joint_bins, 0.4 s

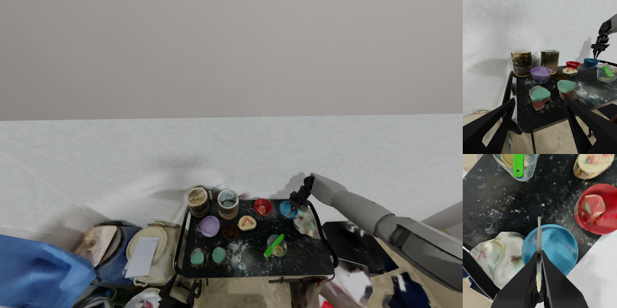R joints -43 -41 66 58 12 33 74, 571 -303 84, -27 30 -91, 75 66 0, 8. L joints -48 14 1 -99 12 -36 14, 258 248 107, 96 -28 -5, -28 -96 0, 84. Torso joints -88. Base. Camera 157 59 897, 74 0 -67, 0 -100 0

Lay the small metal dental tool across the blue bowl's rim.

129 129 128 126 129 129 126 68 128 128 128 128 128 128 128 242 128 128 128 128
